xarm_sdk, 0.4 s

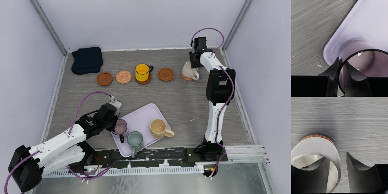R 539 -329 67, 56 -14 -82, 3 -98 18, 29. L 167 172 63, 52 -27 -81, -45 -89 0, 8. Camera -174 -5 954, 49 1 -87, -3 -100 -2
right.set_servo_cartesian([538.8, -329.3, 66.6, 167.3, -33.1, 8.6])
right.set_gripper_position(273)
left.set_servo_cartesian([167.4, 172.5, 62.8, 179.8, -35.9, -26.6])
left.set_gripper_position(73)

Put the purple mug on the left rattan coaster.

right.set_servo_cartesian([515.8, -323.5, 115.8, 166.8, -32.3, 9.0])
right.set_gripper_position(272)
left.set_servo_cartesian([168.8, 174.7, 83.7, 180.1, -35.9, -27.9])
left.set_gripper_position(0)
